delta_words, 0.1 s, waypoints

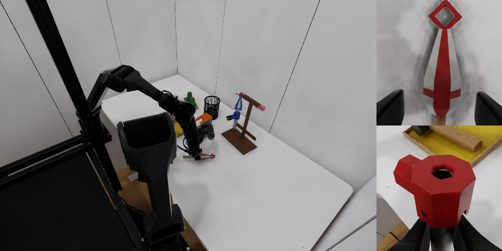R -130 604 532, -9 50 86, 96 27 -6, 18. L 41 656 561, 23 97 1, 4 0 -100, 53. Camera 696, 0 67 75, 100 0 0

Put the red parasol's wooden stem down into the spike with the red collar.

R right 0 cw 1 close 18 L right 3 down 15 ccw 1 close 1
